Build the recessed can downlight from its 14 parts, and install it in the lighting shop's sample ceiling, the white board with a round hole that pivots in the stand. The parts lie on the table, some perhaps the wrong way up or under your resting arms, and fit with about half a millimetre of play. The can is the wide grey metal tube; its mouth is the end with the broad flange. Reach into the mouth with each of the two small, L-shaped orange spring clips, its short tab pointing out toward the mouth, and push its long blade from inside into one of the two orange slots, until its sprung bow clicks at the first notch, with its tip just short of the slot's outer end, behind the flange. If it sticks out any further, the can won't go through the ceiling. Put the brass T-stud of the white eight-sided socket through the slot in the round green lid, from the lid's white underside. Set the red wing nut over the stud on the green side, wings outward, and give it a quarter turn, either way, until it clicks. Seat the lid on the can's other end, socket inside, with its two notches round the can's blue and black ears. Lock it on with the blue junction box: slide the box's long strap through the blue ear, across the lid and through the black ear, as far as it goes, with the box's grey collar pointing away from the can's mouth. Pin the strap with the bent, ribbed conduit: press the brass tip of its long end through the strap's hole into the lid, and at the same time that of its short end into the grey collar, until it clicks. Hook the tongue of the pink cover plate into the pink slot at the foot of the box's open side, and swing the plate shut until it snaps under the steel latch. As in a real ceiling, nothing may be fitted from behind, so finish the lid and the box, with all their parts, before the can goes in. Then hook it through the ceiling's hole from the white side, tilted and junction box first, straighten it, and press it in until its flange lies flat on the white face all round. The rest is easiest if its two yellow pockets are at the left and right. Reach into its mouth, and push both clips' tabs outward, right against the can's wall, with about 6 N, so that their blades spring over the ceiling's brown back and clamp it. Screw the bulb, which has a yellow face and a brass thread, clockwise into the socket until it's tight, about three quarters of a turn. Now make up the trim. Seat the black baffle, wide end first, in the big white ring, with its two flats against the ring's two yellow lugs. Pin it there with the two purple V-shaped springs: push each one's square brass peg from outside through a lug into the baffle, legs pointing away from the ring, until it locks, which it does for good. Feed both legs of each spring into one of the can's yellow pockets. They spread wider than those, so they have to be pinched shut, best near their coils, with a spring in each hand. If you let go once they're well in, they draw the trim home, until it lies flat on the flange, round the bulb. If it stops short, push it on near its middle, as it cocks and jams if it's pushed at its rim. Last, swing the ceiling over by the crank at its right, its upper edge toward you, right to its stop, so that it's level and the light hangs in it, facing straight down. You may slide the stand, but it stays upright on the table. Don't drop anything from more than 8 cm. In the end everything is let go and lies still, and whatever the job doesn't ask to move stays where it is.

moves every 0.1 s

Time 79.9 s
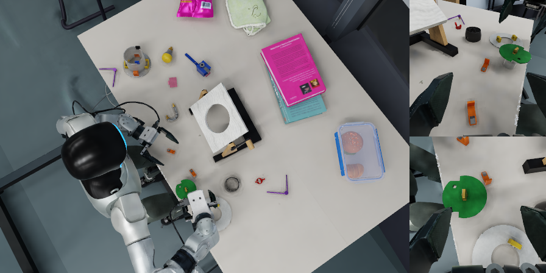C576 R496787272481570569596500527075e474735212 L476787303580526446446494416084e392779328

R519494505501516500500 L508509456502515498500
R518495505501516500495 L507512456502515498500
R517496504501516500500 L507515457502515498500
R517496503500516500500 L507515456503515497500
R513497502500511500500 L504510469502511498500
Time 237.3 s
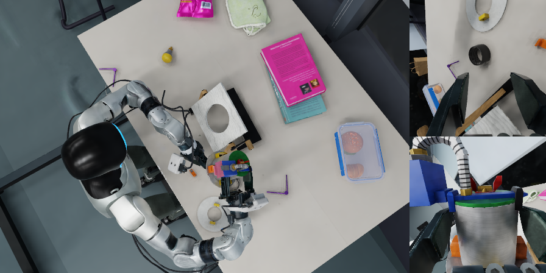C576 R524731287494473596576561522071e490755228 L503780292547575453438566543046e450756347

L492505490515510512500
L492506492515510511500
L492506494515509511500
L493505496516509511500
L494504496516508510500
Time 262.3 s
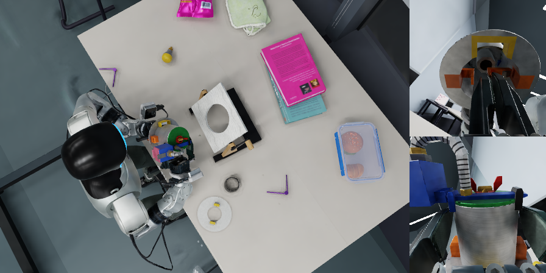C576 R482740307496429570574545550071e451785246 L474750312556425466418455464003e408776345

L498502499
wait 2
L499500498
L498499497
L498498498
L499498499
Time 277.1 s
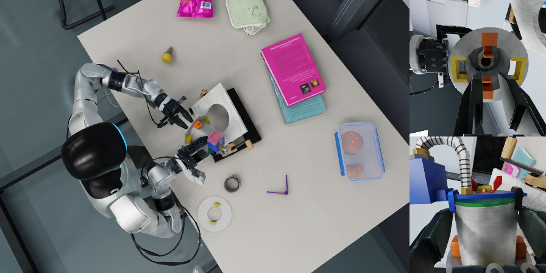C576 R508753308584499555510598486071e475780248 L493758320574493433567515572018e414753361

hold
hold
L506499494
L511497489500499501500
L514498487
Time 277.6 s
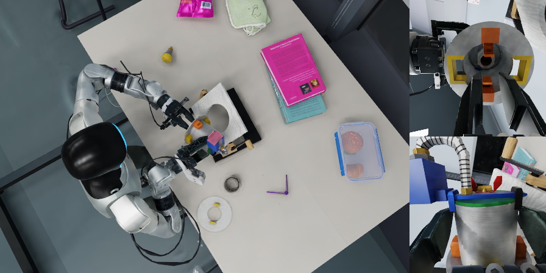C576 R508753308584499555510598486071e475780248 L496756318574491433567515573018e416754360

L511502488
L508503490
L507503493
L506503494
L506503494e509494501
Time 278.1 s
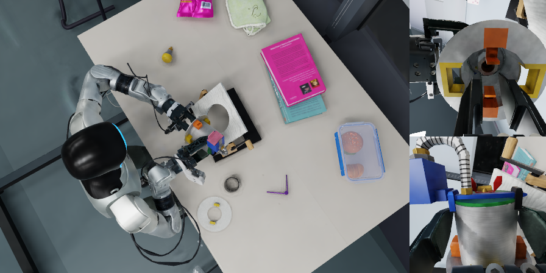C576 R508753308584499555510598486071e475780248 L500755314574492433567515573018e421755360

L506503494e509493502
L504503496
L504504497
L504502496
L504501497
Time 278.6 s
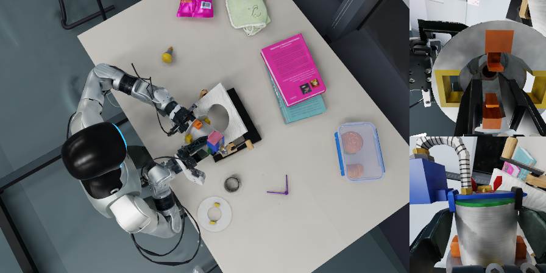C576 R508753308584499555510598486071e475780248 L502755313574492433567515573018e424753360

L502502498
L501503499
L500503499
L500503499
L500502499500500501540
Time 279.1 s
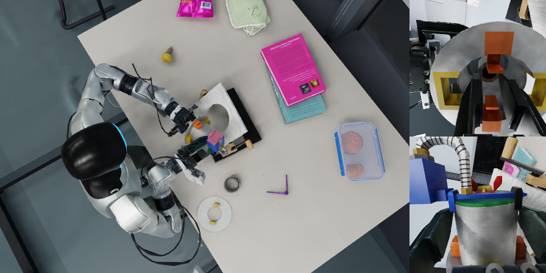C576 R508753308584499555510598486071e475780248 L502755312574493433567515573026e424753360

L500502499500500500540
L500501500500500500526
L500499500500500499520e501496501
L500500500500500499520
L500500500500500500520
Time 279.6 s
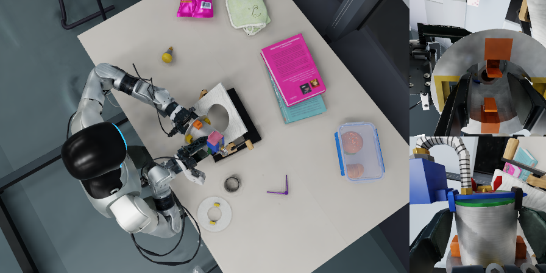C576 R508752307584498554511599487071e475780248 L502755312574493433567516573039e424753361

L500500500500500500520
L500500500500500500520
L500500500500500500520
L500500500500500500520
L500500500500500500520
L500500500500501500520
L500500500500501500520
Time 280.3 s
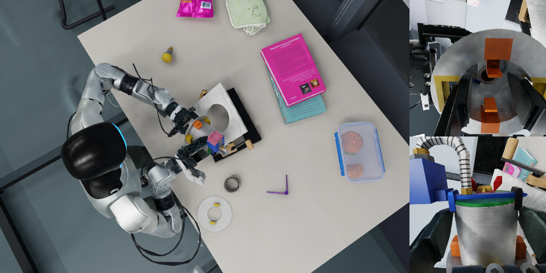C576 R508752308584499555510599487071e475780248 L502756312574493433567516573039e424753361

R500501500499500500514 L500499500500500500520
R500501499499500500513 L500499500500500500520
R500500499500500500509 L500498500500500499520
L500496500500500499520
L500497500500500499519
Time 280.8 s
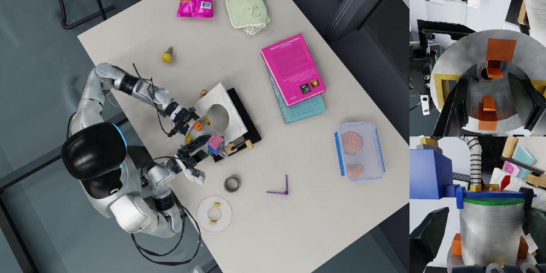C576 R508753308583499555510599486083e475780248 L502756312574494433567516573040e425753361

L500497500500500499519
L500498500499500499519
R492501494 L500498500500500499519
R492500494e497501496 L500498500500500499519e500500500
R494500497e503498498 L500498500500500499519e500500500
R490501495 L500498500500500499519
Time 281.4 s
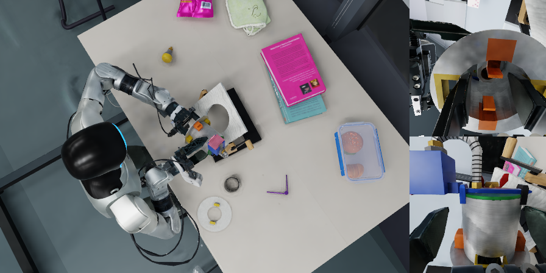C576 R506752306583499555510599487083e474780247 L502756312574494433567516573040e425753361

R491502494 L500499500500500499519
R494502496e499500498 L500499500500500500519e500500500
Re506497501 L500499500499500500519e500500500
Re509496501 L500499500499500500519e500500500
R500503500e509496501 L500500500499500500519e500500500
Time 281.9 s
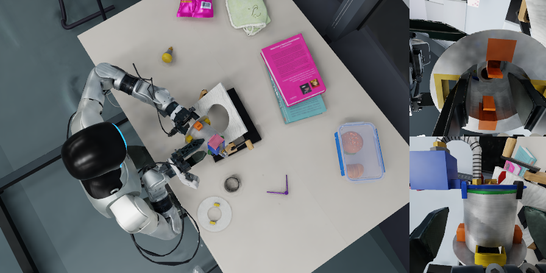C576 R504752305583498555511599488083e476780247 L502756312574493433567515573040e425753361

R501504500e509495501 L500500500500500500519e500500500
R501502500e510495502 L500501499500500501519e500500500
Re511494502 L500502500500500501519e500500500
Re511494503 L500501500500500501519e500500500
Re511494503 L500500500500500500519e500500500
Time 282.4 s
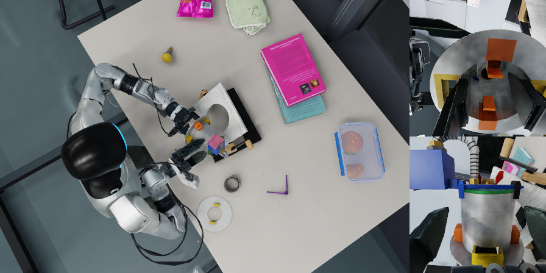C576 R504752305584499555510599486083e479778247 L502756312574493433567516573040e425753361

L500500500500500500519
L500500500500500500519
L500500500500500500519
L500500500500500500519
L500500500500500500519
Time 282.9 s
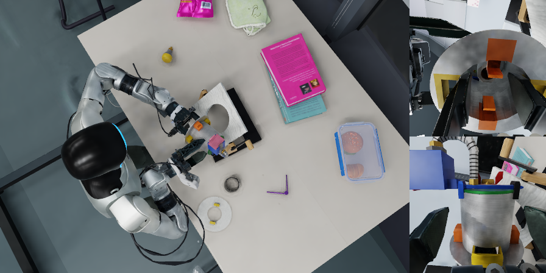C576 R504753305584499555510599486083e480777248 L502756312574493433567516573040e425753361

L500500500500500500519
L500500500500500500519
L500500500500500500519
L499497514500500500519
L498495529500500500519
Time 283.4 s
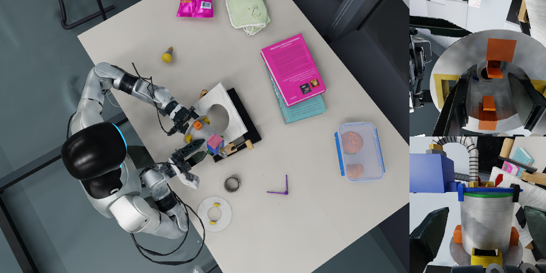C576 R504753305584499555510599486083e480777248 L502756314573494432568516572040e424752361

L500495528500499500519
Re488507497 L501487518496495504519
Re485509497 L499479508493493509519
R513504493500505503500 L499476504492490512519
R526505485501511504500 L498477499491490512519
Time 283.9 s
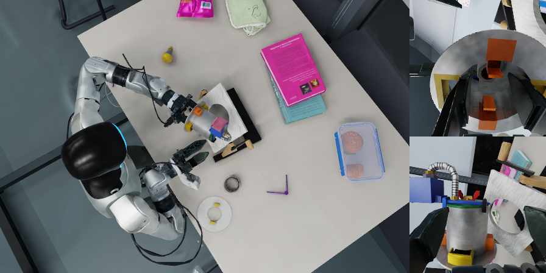C576 R506753303585500552509599486083e478778246 L501749321581498441557528577040e419745362

R525508485501511505500 L499485497493493510519
R526511482500509506500e494500488 L499488498493493509519
R528514478499508505500e495497480 L499488499493492510519
R529514476499507505500 L499488501493491510519
R529505477501501501500 L499487499492490512519
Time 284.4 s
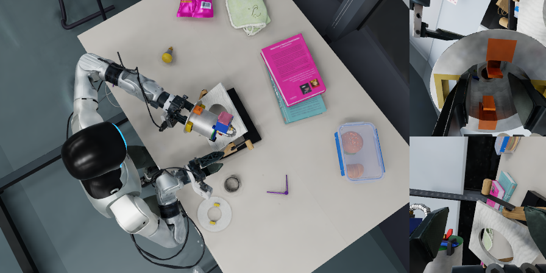C576 R517757296591506541501599484083e478776241 L501744320587504450544542579040e418741363

R528499477501494498500 L499487499491489514519
R518489488502488496500 L498488500490488515519
R507483501503485496500 L498490500490487516519
R500488506504489498500 L498492501490487516519
R499494503503494499500 L499491501489487515519
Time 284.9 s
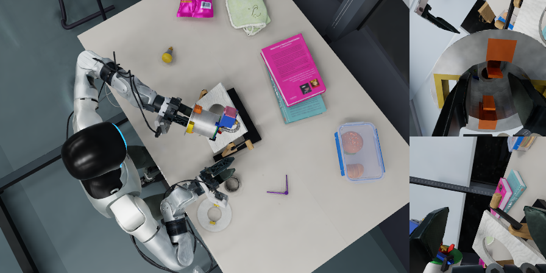C576 R525753291584500554510598485083e485760226 L500739318592521466515562577040e420735363

R499498501 L499494501489487515519
Re494506498 L500495502489486516519
Re493508499 L500496502490486516519
R500498499 L500497503490485515519
R500497499 L500500504490485515519
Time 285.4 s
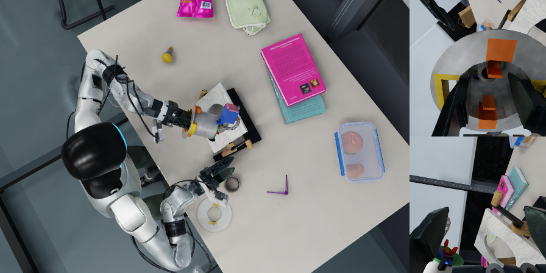C576 R525752292583499555510599487083e483761225 L498738317589539479484573567040e427732362

L500501504489485515519
L500502504489485515519e523497494
L500502504490485514519e523496493
L501502504490485513519
L502502505490484513519
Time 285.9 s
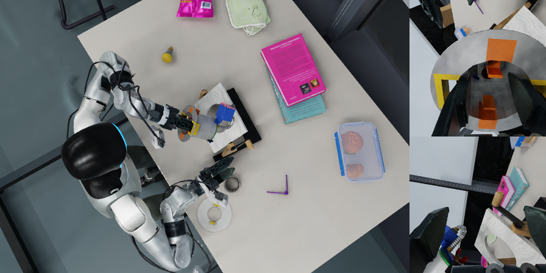C576 R525752292583498555511598487083e483762225 L496740316581558488454574549040e437729359

Re496506501 L502506504490484514519
Re495507501 L502510505490484515519
L502511504491484515519e510484490
L503512504491484515519e507483491
L503514504491484515519
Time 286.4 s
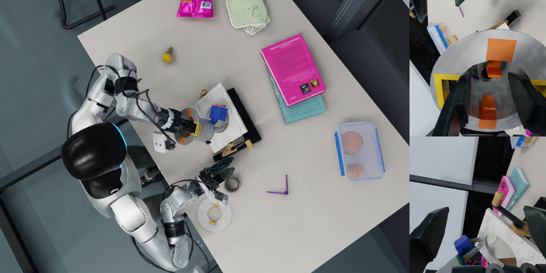C576 R525752292583498555511599487083e482763225 L495744315566575493429565527041e444723354

L503516504490486513519
L504510505494489508519
L505506505496492505519e500493497
L505506504497494504519e499492497
Re496506501 L505506504497494503519
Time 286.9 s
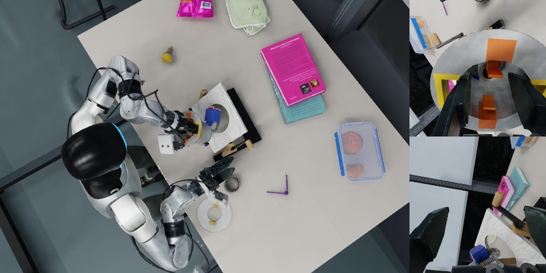C576 R525752292583498555511599487083e481763225 L494750314554584493417555511041e446721352

Re495507501 L505507503497494503519
L506505503498494502519
L506505503498495502519
L506502504499496501519
L507499504500497499519
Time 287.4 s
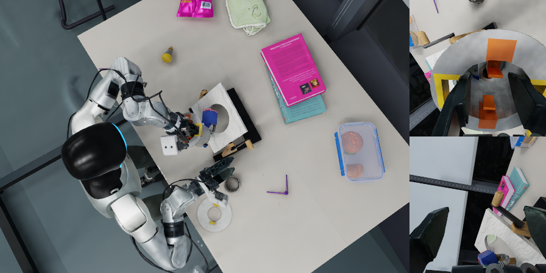C576 R525752292583498555511599487083e480764225 L494753314549587493413550505041e448722351

L507498504500498498519
L506497503501499498519
L506497503501499497519
L507497504501499497519
L506496503501499497519
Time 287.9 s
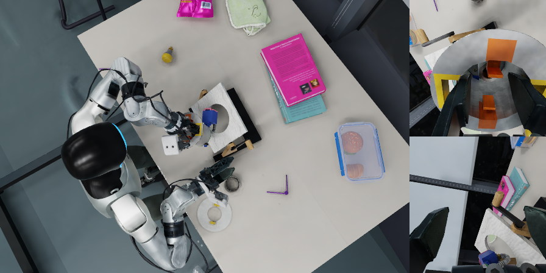C576 R525752292583498555511598487083e480765225 L494753314549587494413549503041e448722351

L505497502500500498519
L502498502500500499519
L501499501500500499519e497496500
L501499500500500499519
L499501499500500501519
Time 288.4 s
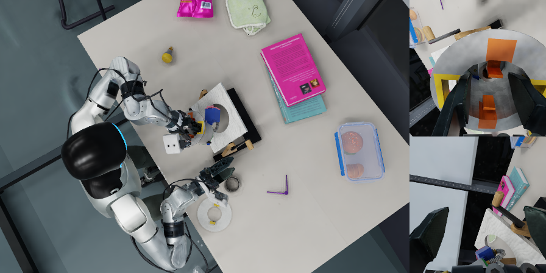C576 R525752292583498555511599487083e480765225 L496752315552585494415552503041e447721351

L498502499500500502519
L499501500500500501519
L499500500500500500519
L500500500500500500519
L500499500500500499519
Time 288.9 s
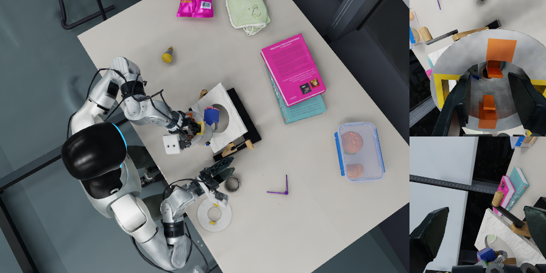C576 R525752292583498555511599487083e480765225 L495753315551586494414551503041e447721351

L500500500500500500519
L500500500500500500519
L502505501502500498519
L504511503504499496519
L506515503505498495519
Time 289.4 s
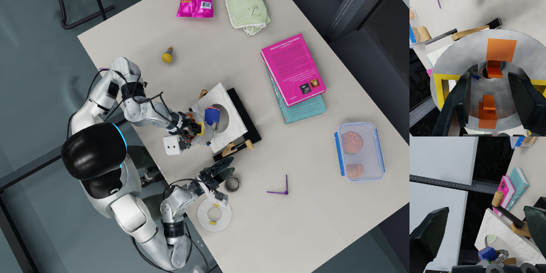C576 R525752292583498555511599487083e480765225 L495754315552585496415552504041e447721351

L507515504505498494519
L508513506501500497519
L509512508498502499519
L510509509494505502519
L511505509492506502519
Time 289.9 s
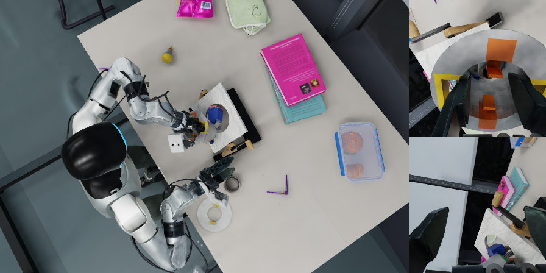C576 R525752292583498555511599487083e480765225 L498761318553585496415553504041e447726353

L510499509489508503519
L509495508488509504519
L507493508488510505519
L507492508488510504519
L506493509491507503519
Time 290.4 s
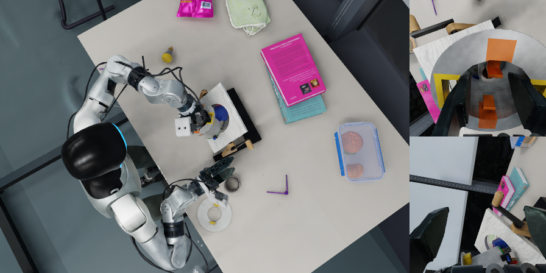C576 R525752292583498555511599487083e480765225 L503761325545586476412547505041e442732357

L506494510494505501519
L506495511499502499519
L505497511501500498519
L505500510506497496519
L505503510510494495519
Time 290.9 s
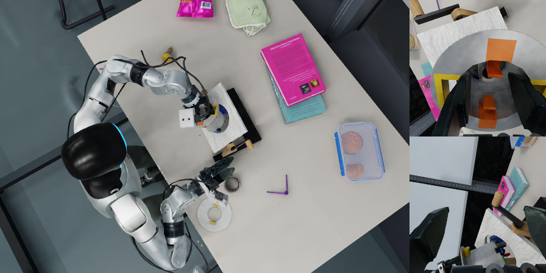C576 R525752292583498555511599487083e480765225 L505761330547586478413549505041e441732357

L505505505512493494519
L504504500513493493519
L504504497513493492519
L504504496513492493519
L506505496513492492519
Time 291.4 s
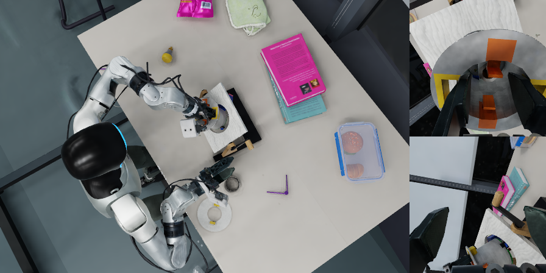C576 R525752292583498555511599487083e480765225 L507764331554584497416554505041e444731356

L507507497514491492519
L508508499513492492519
L509508500512492493519
L506504502508494494519
L506502502505497495519
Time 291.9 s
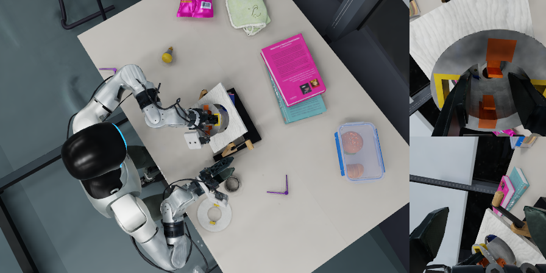C576 R525752292583498555511599487083e480765225 L509769329560578518420560506041e452731350

L507501504503498496519
L508503501503499497519
L506503502502499498519
L506503502504501499519
L507503502506504499519
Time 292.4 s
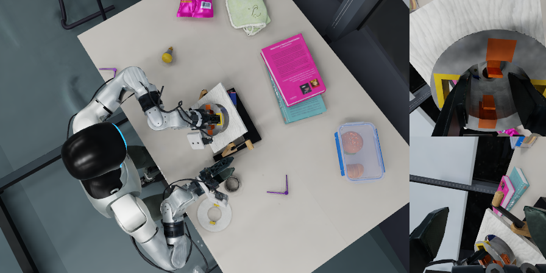C576 R525752292583498555511599487083e480765225 L511771330560577522421560508041e453732349

L506502501509508501519
L504498500510511502519
L503496500511513503519
L502497501511512504519
L502498500511512504519
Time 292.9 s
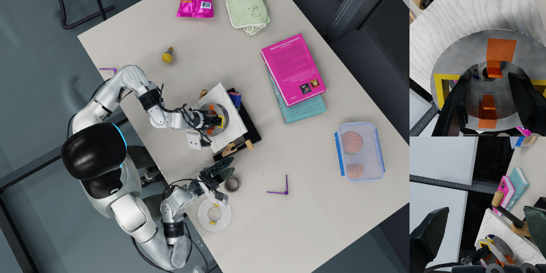C576 R525752292583498555511599487083e480765225 L512772330560577523420553529041e452729349

L501498500511512504519
L501498501511512504519
L501498501511512504519
L501498501511512504519
L501497502511512504519
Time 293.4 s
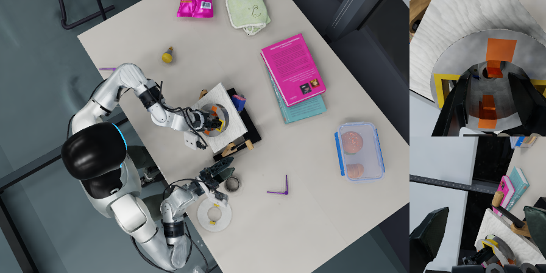C576 R525752292583498555511599487083e480765225 L512772330558578524425541552041e452726349

L501498502511512504519
L501498502511512505519
L501498502512512505519
L501497503512511504519
L501498503508507502519
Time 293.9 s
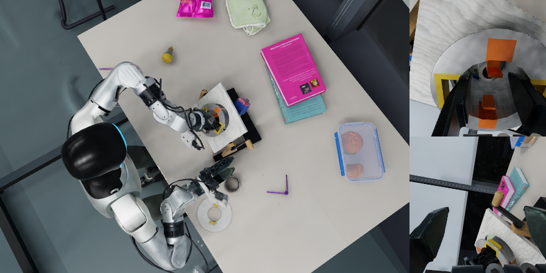C576 R525752292583498555511599487083e480765225 L512772330557578525434526570041e451723348

L500498502504503501519
L501498502501500500519
L502497502501499499519
L502496502501499499519
L502496502500499499519
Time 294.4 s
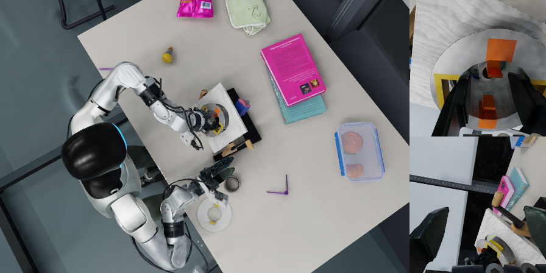C576 R525752292583498555511599487083e480765225 L512772330557578525435524572041e451723348

L501497502500499499519
L501498501500499499519
L500499500500499499519
L500499500500500499519
L500500498500501500519
